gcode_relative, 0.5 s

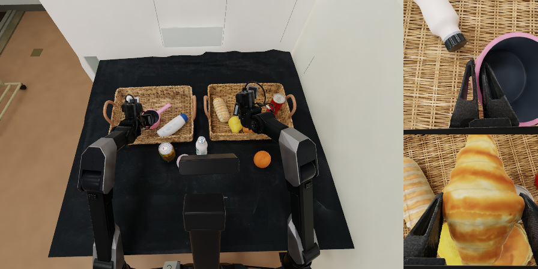R 555 -209 124, 73 -19 -66, -26 -97 0, 75. L 569 262 63, 72 5 -69, 7 -100 0, 8. Camera 50 9 884, 45 -2 -89, -5 -100 -1

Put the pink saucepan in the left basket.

T1 G91 G1 X53.0 Y-22.7 Z-34.7 A-0.5 B-2.1 C0.6 S73.5
T2 G91 G1 X2.6 Y-0.7 Z0.8 A0.0 B0.0 C0.0 S0.0
